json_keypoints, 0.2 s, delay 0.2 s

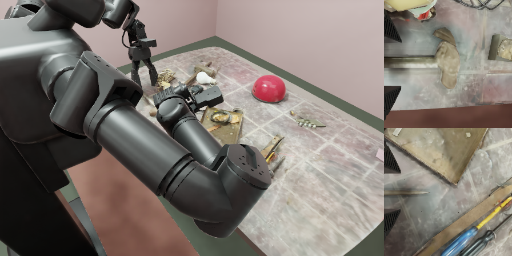R 299 -225 81, 34 -13 -93, -37 -93 -1, 48. L 337 234 80, -8 -35 -93, -100 1 8, 58. Camera -67 -641 707, 44 58 -68, 80 -60 0
{"right": {"points": [257.5, -209.0, 192.9, 311.4, -193.1, 81.5, 285.9, -256.6, 81.1]}, "left": {"points": [347.0, 275.5, 192.6, 298.3, 234.4, 83.7, 376.2, 233.7, 77.2]}}

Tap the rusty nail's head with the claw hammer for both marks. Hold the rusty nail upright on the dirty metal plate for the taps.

{"right": {"points": [255.4, -208.7, 207.4, 310.5, -192.7, 96.4, 284.3, -257.2, 95.9]}, "left": {"points": [347.6, 278.4, 206.2, 298.9, 237.3, 97.0, 378.3, 236.5, 90.9]}}
